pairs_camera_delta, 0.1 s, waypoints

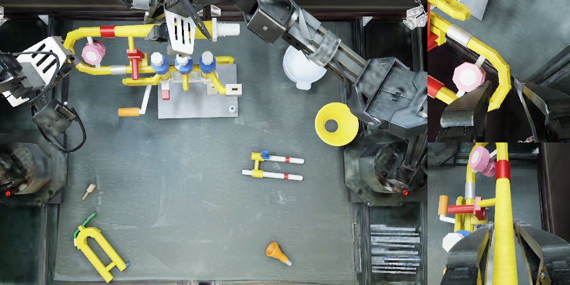R -124 -217 597, -72 8 69, -5 -100 6, 23. L -285 -152 616, 24 -27 93, -80 49 35, 28. Camera 857, 2 -8 -100

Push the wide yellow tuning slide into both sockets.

R: position x=+0 y=+0 z=+0 rotation rx=+0.3 ry=-0.4 rz=-0.2 grip=-23 | L: position x=+30 y=+11 z=-23 rotation rx=+2.0 ry=+5.8 rz=+0.1 grip=+1
